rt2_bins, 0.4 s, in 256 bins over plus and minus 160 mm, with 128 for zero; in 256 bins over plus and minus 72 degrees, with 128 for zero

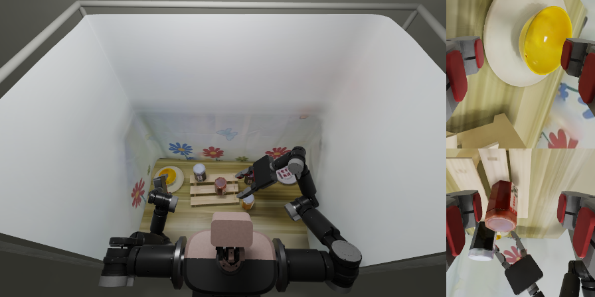R 408 -57 226, -3 58 -82, -100 -4 2, 106. L 475 398 82, 52 12 -84, 82 18 54, 106. Camera -84 18 1314, 57 2 -82, 2 -100 0

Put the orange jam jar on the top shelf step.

0 121 68 84 135 126 125 0 128 128 128 128 128 128 0
